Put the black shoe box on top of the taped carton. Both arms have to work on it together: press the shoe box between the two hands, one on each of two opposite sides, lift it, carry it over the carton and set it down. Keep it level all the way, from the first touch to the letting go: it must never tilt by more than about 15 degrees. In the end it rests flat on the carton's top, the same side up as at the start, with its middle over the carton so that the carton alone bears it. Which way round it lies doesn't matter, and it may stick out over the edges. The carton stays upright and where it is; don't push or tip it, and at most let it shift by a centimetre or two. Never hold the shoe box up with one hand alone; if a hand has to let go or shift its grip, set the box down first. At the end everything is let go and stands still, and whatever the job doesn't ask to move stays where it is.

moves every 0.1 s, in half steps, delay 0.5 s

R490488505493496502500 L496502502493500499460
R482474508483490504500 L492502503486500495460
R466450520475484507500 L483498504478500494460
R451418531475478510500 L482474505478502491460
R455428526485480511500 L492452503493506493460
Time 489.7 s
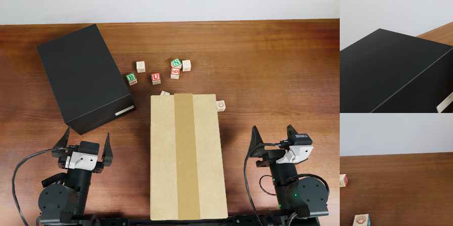C570 R570653297492511599599508507092 L447653293503510599594534494092

R451436534485480511500 L496450507493508493470
R444440541481480512500 L492456509490508493487
R444438544484480512500 L491456510491506495500
R441442547485480513500 L488454511493506496500
R434446549482480514500 L485454513491506495500
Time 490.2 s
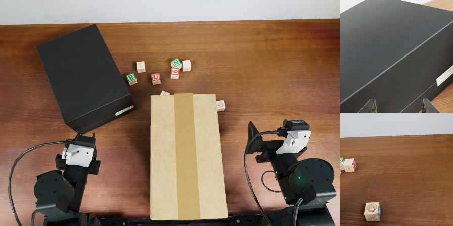C570 R567651299487528595599510510092 L443660293500528596595530492030

R432448552482480514500 L481452515491506495500
R428454553482480514500 L480454517494508495500
R425458553482480514500 L478454518494508495500
R419458556484480515500 L478456518494508495500
R441464541489486512500 L487454518501508499500
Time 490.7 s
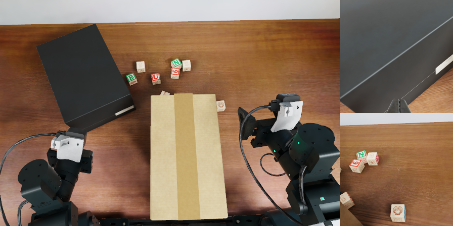C570 R557644308474544586596518520092 L439660293502544590597520488000

R440466537491486513500 L483454519501508499500
R431470540489484512500 L477458520498508496500
R416476551485482513500 L469458523495506493500
R435480536489486512500 L478458521500508497500
R435482533489486512500 L477460522503508497500
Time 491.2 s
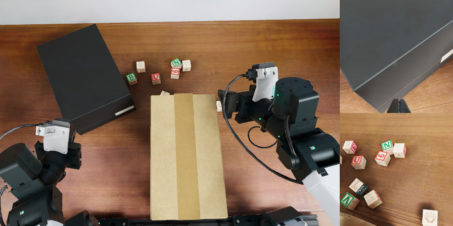C570 R544642319462557573593526527092 L434660294505557582599510487000

R427482533486486512500 L470460524501508496500
R410486543484484512500 L462464525498508493500
R432488530489488512500 L471462523504508496500
R431492529489488512500 L473464524504508496500
R424494528488488511500 L469468526501508493500
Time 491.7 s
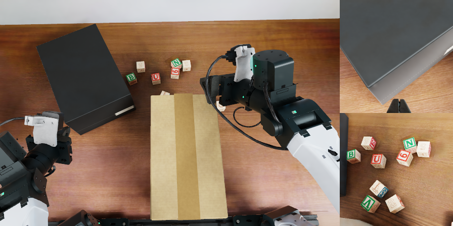C570 R533642326454564562589533532092 L430662295510566575599500486000

R407500534484484512500 L459472528500508492500
R430500523488488511500 L467470524504508496500
R430500520489490512500 L469472526507508495500
R422500518486488512500 L467476527505508491500
R405508522484486512500 L460484529501508487500
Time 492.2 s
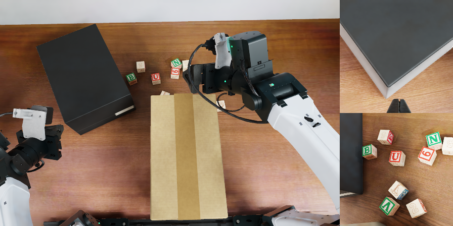C570 R520645332448569551585540534092 L424663297517571568599490486000

R427508515488488511500 L469480526504508493500
R428512511486490509500 L469482528507508495500
R423510508485490511500 L469484528505508491500
R406514512484488512500 L463494529501508487500
R428514505485490511500 L470488524505508491500
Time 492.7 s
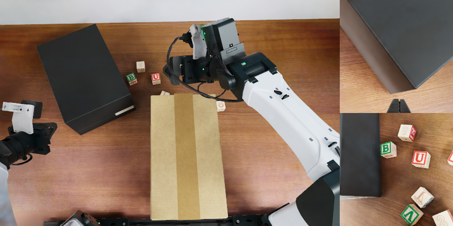C570 R507649336442572539581546535092 L419665298525575561597479486000

R428516502485490511500 L473492527508508494500
R424514501485490511500 L475494531507508493500
R406520499484488512500 L473504532502508489500
R426518495485490511500 L476498527505506491500
R433518493486492509500 L481496526507506493500
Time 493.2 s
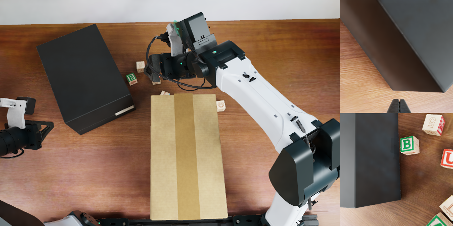C570 R493655338438574526577553535092 L415670300535577554593467486000

R439510496488494511500 L486494528507506493500
R436506496491494510500 L487498529505506494500
R441512490489492509500 L489498527505506494500
R457506494490494508500 L490490526508504497500
R463502496493496507500 L493488526510504498500
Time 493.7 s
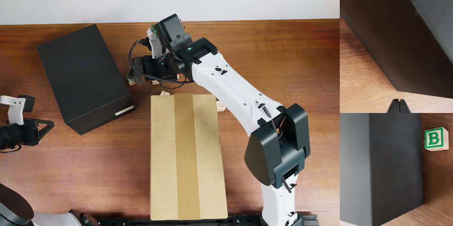C570 R481662338435574515574558534092 L413675302544576548590459484000

R463500499496496507500 L497486527510504498500
R462500498496496507500 L499488528510506498500
R462504498496496507500 L500488530510506498500
R464504498495496506500 L500488530510504498500
R464504498496496504500 L500486530510504498500
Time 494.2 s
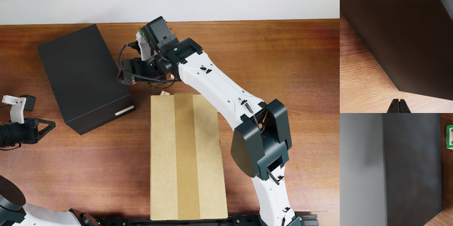C570 R473665337432573509571562532092 L412678303548576544587453485000

R466502496496496504500 L501488528510504498500
R471500496497498506500 L499484528510502498500
R476498497497498506500 L496482526510502498500
R482498500 L494482524510500498500
R482498500 L493482526510500501500
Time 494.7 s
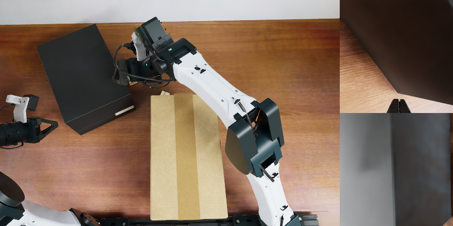C570 R470666337431572507570564531092 L413680304550576542586452484000

R482498500 L494480524510500501500
R482498500 L494480524508500500500
R483498501 L494484522508500500500
R489496501 L495490514507500498500
R493496502 L500498506
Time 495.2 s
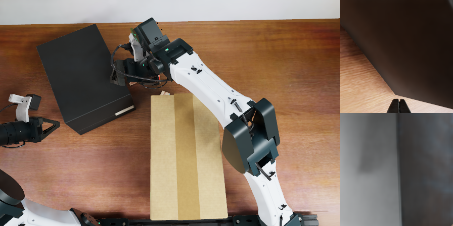C570 R468667336431572506570564530092 L415681304552575541585451483000

R497496503 L499498504
hold
hold
hold
hold
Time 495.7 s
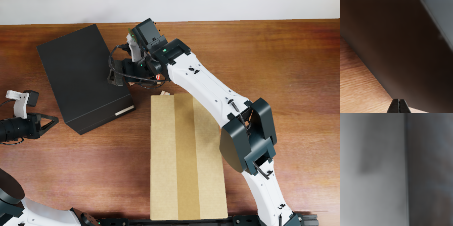C570 R466667336430571504569566531092 L414679307552574544585451481000

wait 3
R489500498503502497500 L514498499
R478502494 L528496501
R473504491 L538496502
R475506491 L541496497
R484504497503504497500 L536496493
R489504498503506497500 L531498490
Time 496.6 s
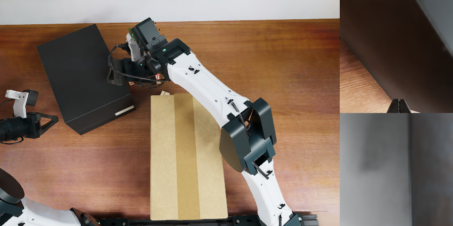C570 R465666336429571504568566531092 L414678308552573544585451481000

R485500489501502499500 L531494490498498496500
R482500478497496500500 L531492490500500494500
R471494460496488504500 L536488493502502491500
R459486444492482509500 L542484492505506488500
R447482422489478509500 L533482490507508490500
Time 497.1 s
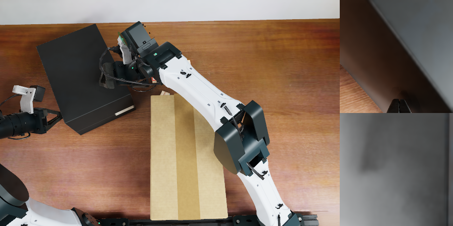C570 R460666334429571505568566532092 L418678311552573545585452479000

R434478400485474508500 L523482486507508490500
R426478385482476505500 L507488480507510493500
R421478372478476504500 L494492473505510494500
R417474360475478504500 L483496468506514497500
R426474376478478507500 L493498478506514497500
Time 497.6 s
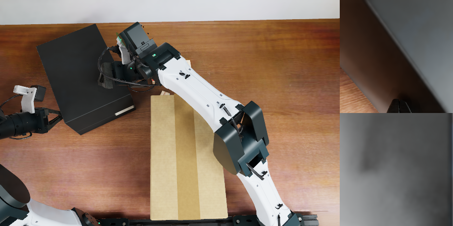C570 R459666334430571506569565532093 L418678311551573545586452481000

R426470371476480508500 L490502472506516500500
R431462362476482508500 L491502465504516498500
R436462372476482511500 L499502472503514497500
R440452357476482511500 L495504466504514498500
R451450375479482514500 L507504477503514497500
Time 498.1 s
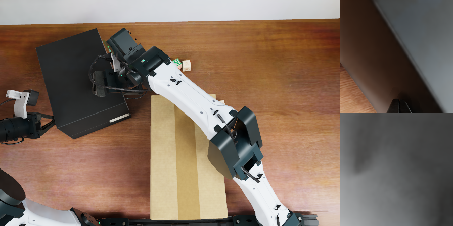C570 R456667326435576503573561530093 L414678307552574544585452481000

R454446372479482514500 L509504475501512496500
R445444361481482515500 L503504467498514496500
R448444372482482516500 L507504471500512494500
R442442358483482519500 L498506463498514496500
R449440378483482519500 L509504473500512494500
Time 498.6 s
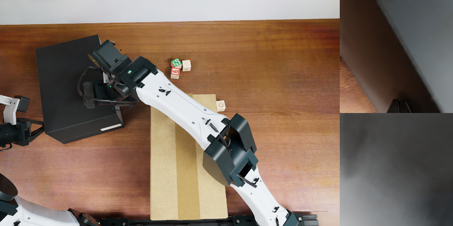C570 R451667317439579501577559526093 L408678302552574542586454476000

R453440388483482519500 L514504478498512493500
R450440374485482519500 L510504468497512494500
R444440353487482520500 L502504453495514493500
R448440358488480519500 L505506459495512493500
R454440378487478520500 L514506470498510493500
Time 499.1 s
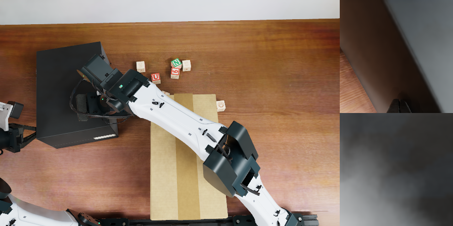C570 R448667308441580500578558524093 L403678298552575540585456472000

R456440379490480520500 L515506465495512493500
R449438362493482523500 L509506449494512492500
R451438367493480520500 L510506453494510492500
R457438383490480520500 L518508465494510492500
R459436390494482522500 L519506461494510492500
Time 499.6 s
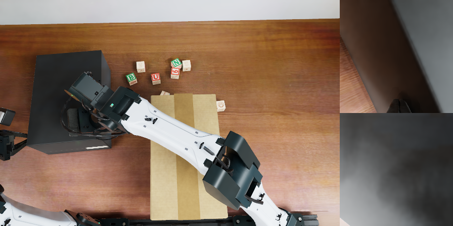C570 R444668298441581501579557522093 L398678293552577538585457470000

R459436385498482523500 L516506452492510490500
R456436376501480523500 L513506447492508490500
R457436380502478521500 L513506447490506491500
R464434397502480521500 L520506454490506491500
R466434410502482521500 L523504459491506489500
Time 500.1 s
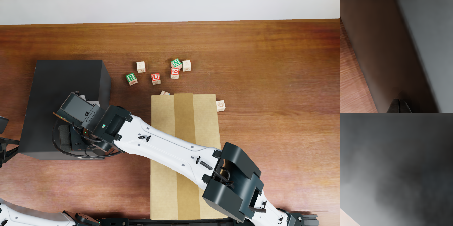C570 R440668289441580502579557523093 L394678288550578537586460468000

R469434418502482521500 L526504459491506489500
R472434426501484520500 L528504463491506489500
R472432429501482520500 L529504465491506489500
R474432433502482521500 L531504466491506489500
R474432433502482521500 L529504465491504489500
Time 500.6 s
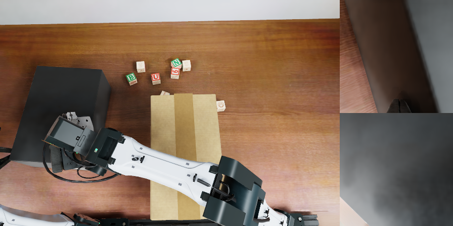C570 R436668278440580504577557528093 L390678281548579538587462469000

R474432433504482522500 L528502463489504488500
R474432436502482521500 L529502465489504488500
R477432442501482520500 L534502469489504488500
R479432449500484521500 L535502473489504488500
R479432454500484521500 L538504475489506488500
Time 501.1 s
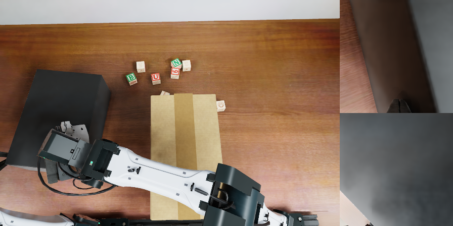C570 R435668273440580505577556530093 L388678279547580538588463470000

R481432456500484521500 L537504477489506488500
R481432456500484521500 L537502477489506488500
R481432456500484521500 L537502477489506488500
R481432456500484521500 L537504477489506488500
R481432456500484521500 L537502477489506488500
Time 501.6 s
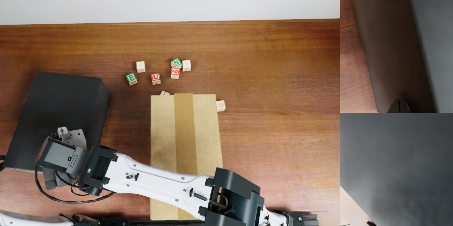C570 R434668270440579506576556533093 L387678277546580538588463471000

R487452469501490514500 L526502483492504490500
R492474482500494508500 L514502491496502496500
R497486492499496504500 L507500495497500497500
R503498503500498500500 L500498503500500500500
R519478517501492499500 L496498513501498496500
R537458531501486499500 L493500523501498490500
R549438541503480497500 L493502529502496486500
R563444562504478498460 L496502534502494483500
R567448566506474500460 L493496537503492484500
R562458551506474500460 L496494534502494486500
R559474542507472501460 L498494536503494484500
R561484539507470501460 L499496537503492484500
R560490532507474498469 L500498533503494484500
R558514531505478494486 L504496531503494484500
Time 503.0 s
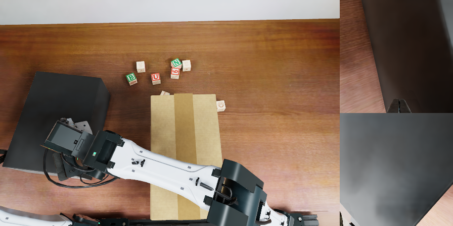C570 R441668275445583498577552537070 L384678282549577540587460471000

R550536529507482493500 L503496532503494484500
R548552527505482488500 L503496532503494484500
R541562535511486485500 L506496538503494481500
R535570542516488485500 L506496544505492480500
R526576543522490482500 L508496548505492480500
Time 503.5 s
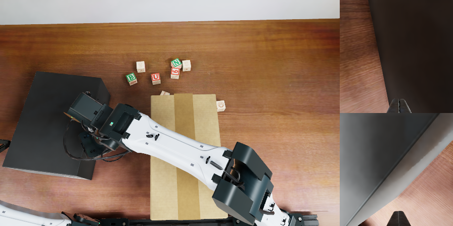C570 R450669285448585491572550548000 L382678290553573544585455473000

R526576543524490479500 L511494550505490477500
R522570536526488477500 L511490550506490481500
R516560530527486479500 L510488552506488484500
R507520528528486487500 L510486536505490488500
R499482528527490497500 L512486522502492489500
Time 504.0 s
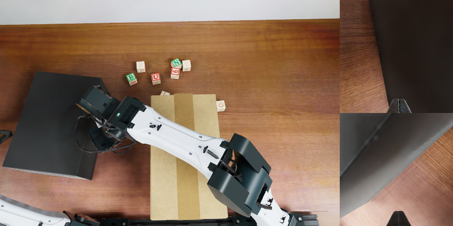C570 R453676291451587491569544557000 L381679297557567548582449474000

R495474520521492500500 L512490508501494490500
R495470514518494500500 L512492505500496494500
R495464514517494502500 L513492504
R494462513517496502500 L516492501
R496462513516496503500 L517490499500498494500
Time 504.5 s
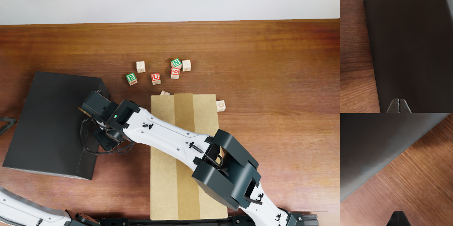C570 R455686296459591499568531567000 L383677307560560553579443476000

R498460511516496503500 L517490496
R498458511516496503500 L518488498
R495452512517496505500 L520488496
R495452512516498506500 L520488496
R499454510513498506500 L518488495
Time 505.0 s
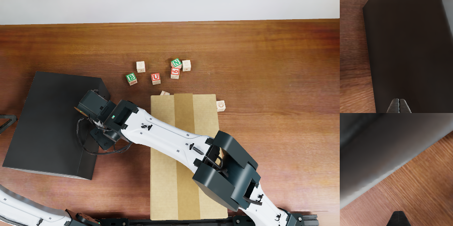C570 R453684298458591504565526571000 L384677308560558555578441477000

R503456508510498504500 L517488494
R505458507510498504500 L515486492
R503458508510500504500 L514486494
R505458507510500504500 L511484497
R503460506507500504500 L507488498
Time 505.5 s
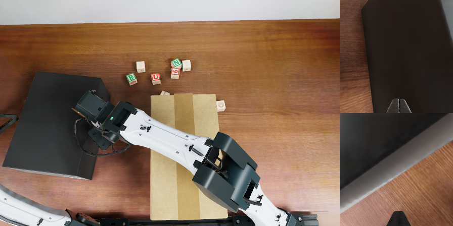C570 R452683299458590507564524573000 L384677309561558555577440478000

R503470503506500503500 L504494498
R504488501
R504504498
R503508497
R503508497
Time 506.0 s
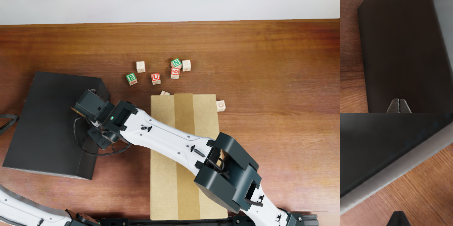C570 R452680300457590510564523574000 L386676308560557555577440478000

R503508497
R501508499
R501508499
R501506499
R501506499
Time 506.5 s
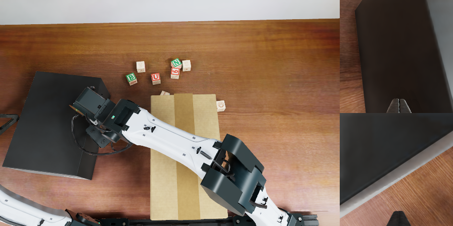C570 R452677300455589512563522574000 L386675308560557555577440478000

R501506499
R501506499
R501506499
R501506499
R501506499
R501506499
R501506499
R501506499
R501506499
R493498505500500503500 L508500500
R485490511505500507500 L516498501
R478484515506500511500 L521494500
R473480518508500515500 L523488502
R473480518509500514500 L521488503
R477482517508500512500 L519490503
R479484514506500511500 L516492503
R479484511505498510500 L514492505
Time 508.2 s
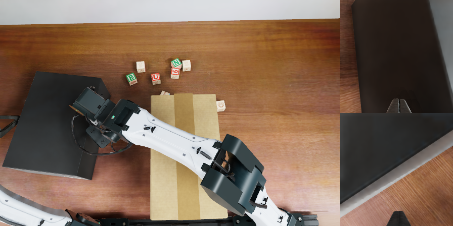C570 R452677300455589512563522574000 L388676308561557555576439478000

R478482504503496511500 L517494505500502497500
R473478497503496511500 L524494506498502493500
R465474488502492513500 L529496507497504492500
R456468480499490516500 L537496507495506490500
R449462473500486518500 L544498508494508486500
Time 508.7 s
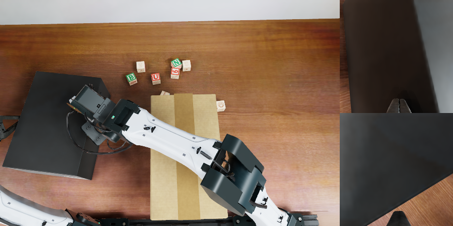C570 R447674303449584516561523575000 L391676307560558555577440478000

R440456465498484520500 L550498507492510485500
R439436466500484524500 L550488513495508485500
R435418471503484530500 L546478518501506484500
R436406472503486532500 L546470520502504483500
R438392473503488535500 L549458523505502483500
R444388476502490534500 L554450524505502480500
R448384477502492534500 L556442524505500477500
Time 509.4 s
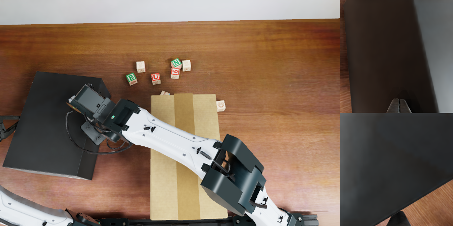C570 R447674303448584516561523575000 L391676307560558555578441478000

R451382480502494534500 L557438527505500477500
R451380483503494535500 L554440527506498478500
R451376483503492538500 L554440527506498478500
R448376483505492539500 L549446526506500481500
R450376484505492539500 L551448524505500480500
R454374485506492538500 L551448524505500480500
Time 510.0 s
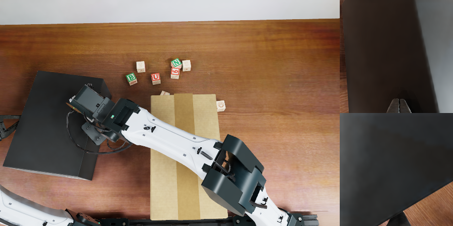C570 R448674303450585516563523574000 L392674307561557555577439479000

R454374485506492538500 L552448523505500480500
R454374485506492538500 L551452522506502481500
R453374487506490538500 L548458519505502483500
R451374485506490538500 L546462518503502481500
R450376487508490539500 L546464518503502481500
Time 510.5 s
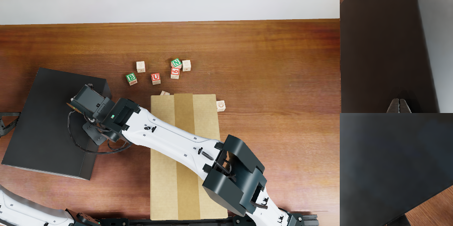C570 R449674302452586516565523573000 L394671308561556556576438480000

R450376487508490539500 L545464519505502483500
R450376487508490539500 L545464519505502483500
R450376487508490539500 L545464519505502483500
R450376487508490539500 L546464518505502483500
R451380485506490538500 L546468518503502484500
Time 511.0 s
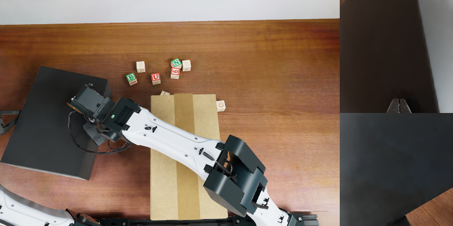C570 R450673302452586516565523572000 L395669309561555557575437480000

R455386484507492536500 L546472518505502486500
R457382485507492536500 L548472519506502484500
R458378487507494536500 L548470522506502484500
R460372488507494536500 L549466523508500483500
R463368488508496539500 L552464523509500481500
R464360489508496539500 L555458523507498480500
R460362491509496541500 L549458523506500481500
R460358494508496542500 L552454523507500480500
R464354495508496542500 L555446523507498480500
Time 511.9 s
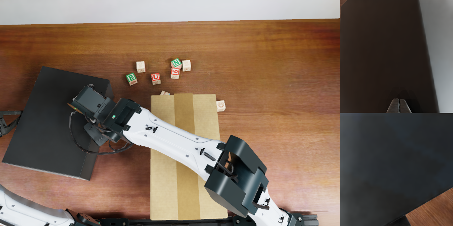C570 R451673302453587516566523571000 L396670309561554558575436481000

R463360496508496542500 L555450520506500481500
R466354496509496543500 L558442520506500478500
R462362495508496542500 L553452519505500480500
R464358495509496543500 L556444516506500478500
R467352495509496543500 L562434515505500477500
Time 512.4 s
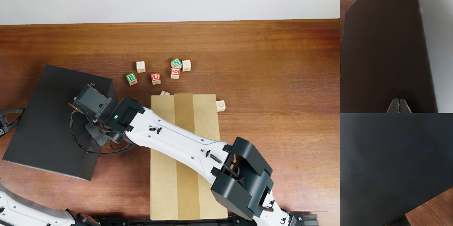C570 R453670301453587517568523570000 L398668310561551560573435481000

R466358493509494543500 L559440515506502478500
R466356493508494545500 L559436515506500478500
R467358492506494544500 L562436512505500477500
R466364490506494544500 L562436512505502477500
R463366488506492544500 L560438514506502478500
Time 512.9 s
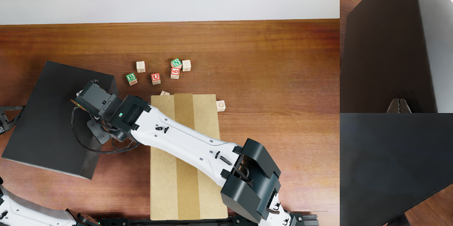C570 R455666302452586518569524568000 L400664311560549562573433483000

R460376485506490541500 L556448516506504478500
R455382484506488541500 L552456514506504478500
R454388482505488539500 L552462514505506480500
R454388480505488539500 L550462513505506480500
R454388480505488539500 L550462513506506481500
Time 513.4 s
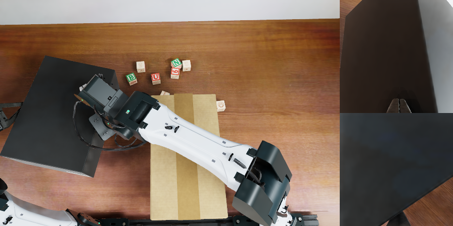C570 R457660303450584520570526566000 L402658311560548565572432484000

R452388478505488539500 L549462515506506481500
R452388478505488539500 L549462515506506481500
R451388480505488539500 L549462515506506481500
R455380478506488541500 L550452516509504481500
R461374478506488541500 L553444516509502481500
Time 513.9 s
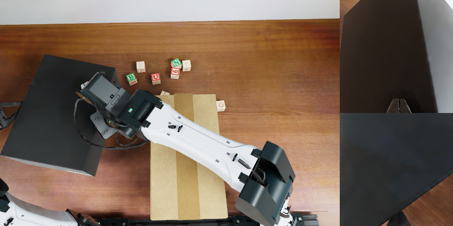C570 R458659304449584521571526566000 L403657311560547565571431485000

R470358476505488545500 L563426517510500477500
R469360477506488544500 L562430515510502477500
R473352476504488547500 L564422515509500473500
R485342475502486548500 L573412512505498464500
R479356473502486545500 L570422509505500467500
R487346472504484547500 L577406507505498464500
R494340468505482551500 L584388500508498464500
R487360467504480547500 L578400503508500467500
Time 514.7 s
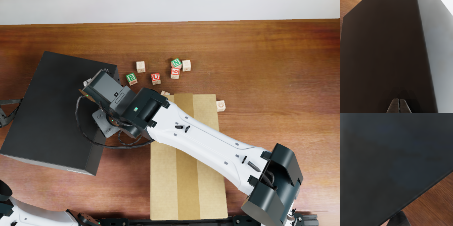C570 R460655304448582522571527565000 L405652311559545566570430486000

R491350465505478548500 L582382499513500468500
R497346462507474549500 L589374491516500471500
R508340456507472549500 L600358485520502472500
R493362454508470545500 L589378491520506475500
R497364449508468545500 L594378485523508475500
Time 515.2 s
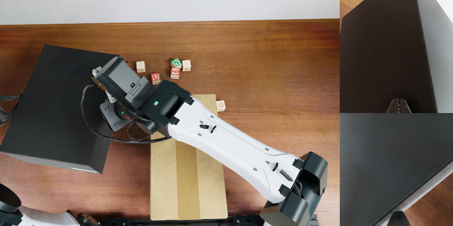C570 R465644305442578523570532564000 L410644310560542568564424491000

R501370442505464545500 L600378479521510476500
R492388444503464541500 L590390481522512479500
R505378437506462544500 L602384471523512483500
R515374430506460544500 L613382465525514485500
R504390430505460539500 L603396469520516483500
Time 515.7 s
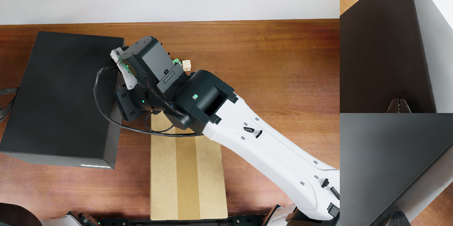C570 R474627306432569526565540564000 L419627307556539573563422493000

R513382429508460542500 L613396459520518483500
R522384422508458542500 L621396456520522483500
R509404425506458538500 L608406461520522483500
R512406422507458536500 L611410455520526481500
R514414419507458534500 L615416456517530478500
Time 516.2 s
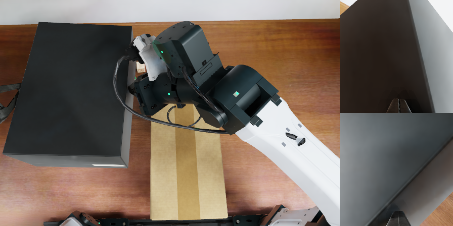C570 R483616305425561525559546566000 L428615303553537576565425492000

R517420418506456532500 L618418456517532478500
R527422417506458532500 L629418450513534477500
R534426415506460532500 L636424445506536470500
R531434415506460529500 L632434447500538467500
R532440413507462528500 L632446447497540468500
